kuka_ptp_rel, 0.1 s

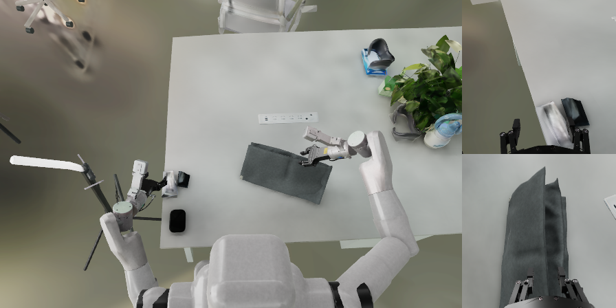R joints 49 51 -38 -75 11 28 77, 510 -262 165, 22 58 -79, 94 -34 1, 36. L joints 3 16 -23 -116 16 56 -54, 465 333 122, 78 -22 -59, -27 -96 -1, 70. Camera 3 47 1225, 45 -2 -89, -4 -100 0

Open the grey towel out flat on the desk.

R: PTP_REL {A1 0.88, A2 0.82, A3 -2.99, A4 0.34, A5 2.08, A6 -0.87, A7 -1.71}
R: GRIP(35.4)
